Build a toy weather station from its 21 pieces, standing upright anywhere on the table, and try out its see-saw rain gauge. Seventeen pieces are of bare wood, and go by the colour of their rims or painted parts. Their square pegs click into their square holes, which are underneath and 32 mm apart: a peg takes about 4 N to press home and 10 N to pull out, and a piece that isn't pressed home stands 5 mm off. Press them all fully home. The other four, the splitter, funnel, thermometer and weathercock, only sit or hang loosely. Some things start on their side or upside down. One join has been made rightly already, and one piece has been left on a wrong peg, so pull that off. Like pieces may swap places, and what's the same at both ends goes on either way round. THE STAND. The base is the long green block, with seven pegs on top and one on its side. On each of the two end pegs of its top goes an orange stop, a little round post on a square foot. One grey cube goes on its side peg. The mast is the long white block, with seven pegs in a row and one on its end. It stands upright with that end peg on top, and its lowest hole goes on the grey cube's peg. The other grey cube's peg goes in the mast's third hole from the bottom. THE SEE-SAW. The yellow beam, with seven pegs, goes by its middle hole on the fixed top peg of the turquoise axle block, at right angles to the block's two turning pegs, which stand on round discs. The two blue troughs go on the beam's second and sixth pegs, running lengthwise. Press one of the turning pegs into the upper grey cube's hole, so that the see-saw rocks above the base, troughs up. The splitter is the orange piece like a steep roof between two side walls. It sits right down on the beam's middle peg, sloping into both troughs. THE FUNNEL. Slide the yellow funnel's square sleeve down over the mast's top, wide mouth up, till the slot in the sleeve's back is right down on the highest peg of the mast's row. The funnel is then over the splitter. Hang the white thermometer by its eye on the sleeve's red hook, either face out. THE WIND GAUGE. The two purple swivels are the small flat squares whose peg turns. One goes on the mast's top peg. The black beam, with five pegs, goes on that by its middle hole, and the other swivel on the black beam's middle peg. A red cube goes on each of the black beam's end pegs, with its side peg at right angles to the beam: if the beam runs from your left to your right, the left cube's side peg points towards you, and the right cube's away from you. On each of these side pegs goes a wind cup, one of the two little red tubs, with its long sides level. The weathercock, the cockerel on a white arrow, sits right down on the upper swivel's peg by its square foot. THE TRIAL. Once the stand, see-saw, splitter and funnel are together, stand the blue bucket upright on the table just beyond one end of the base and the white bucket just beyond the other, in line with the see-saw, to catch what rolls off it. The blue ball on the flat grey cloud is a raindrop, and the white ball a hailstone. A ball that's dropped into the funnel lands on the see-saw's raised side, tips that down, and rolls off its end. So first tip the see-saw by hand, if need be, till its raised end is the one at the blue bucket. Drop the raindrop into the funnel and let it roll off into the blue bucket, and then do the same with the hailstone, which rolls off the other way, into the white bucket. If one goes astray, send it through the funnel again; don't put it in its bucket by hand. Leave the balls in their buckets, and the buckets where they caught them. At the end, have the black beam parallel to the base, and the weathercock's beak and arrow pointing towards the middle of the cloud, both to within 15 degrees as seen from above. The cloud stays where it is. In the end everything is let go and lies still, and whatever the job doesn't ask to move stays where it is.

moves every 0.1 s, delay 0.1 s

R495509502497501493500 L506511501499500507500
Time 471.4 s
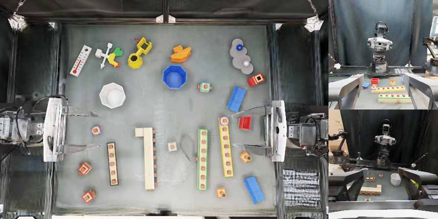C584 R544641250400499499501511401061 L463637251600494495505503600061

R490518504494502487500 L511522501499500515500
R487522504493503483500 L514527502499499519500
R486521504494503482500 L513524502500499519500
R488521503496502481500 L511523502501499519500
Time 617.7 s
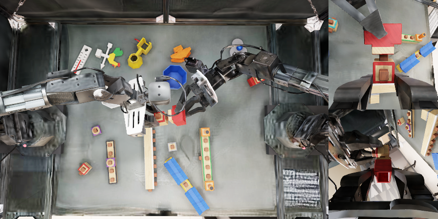C584 R511658262422514439461413531030 L497663259554580473498533594030

R497498497
R497498497
R497498497
R497498497
R497498497
R497498497
R497498497
R497498497
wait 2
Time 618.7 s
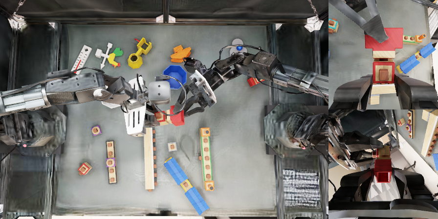C584 R510658262421514440461413530030 L498662259555579473498534594030

hold
hold
R501500498
R501500498
hold
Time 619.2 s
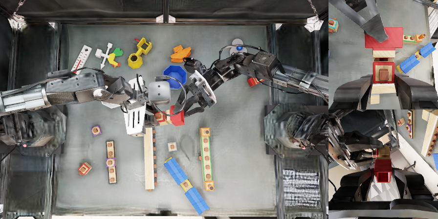C584 R509658262422514440461413531030 L497662259555579473498534594030

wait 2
R497501498 L504492501500498496490
R493504498500501499490 L508484501499497493490
R490506497 L511481502498496492490
R489508496 L513480503497495491490
R491508496 L512481503498495491490
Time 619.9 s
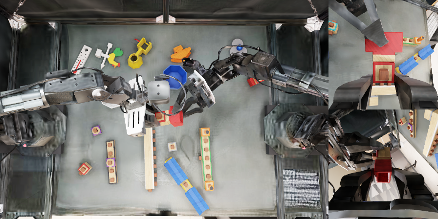C584 R509657261421513439462413531031 L498661259556578473497534594030

R492508496 L512482503498496492490
R492508497 L512482504499496492490
R492508497 L513481504499496492490
R494507498 L510487504499497494490
R495506499 L507491503500498496490
R496506499 L505494503501499497490
R496505500 L504496503
R497505500 L503498502501499499490
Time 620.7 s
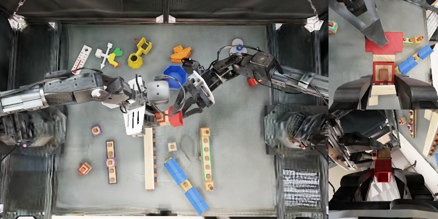C584 R508657261422513439461413531031 L498661259556578473497535594030

R498505500 L502500502501500500490
R498504500501500499490 L500503501
R499503500 L499504500501501501490
R499504501 L499505500
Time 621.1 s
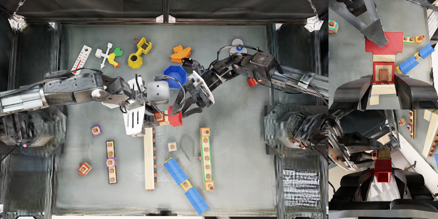C584 R508657261421514440461413531031 L497662259556579473497534594030

R499503501 L500504500
R500503500 L500503500
R499503500 L500504500
R499503500 L500503500
R500503501 L500503500
R500503501 L500503499
L501503500
L501502500
L501502499
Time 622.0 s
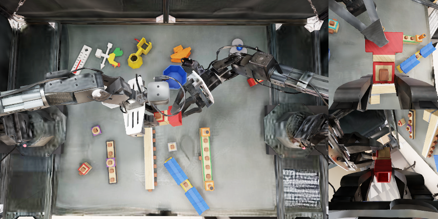C584 R508658261422514440461413530031 L497662259555579474498533594030

hold
hold
R500500501499500500526 L495503495499500502490
R500500501499500500526 L489506490499500504490
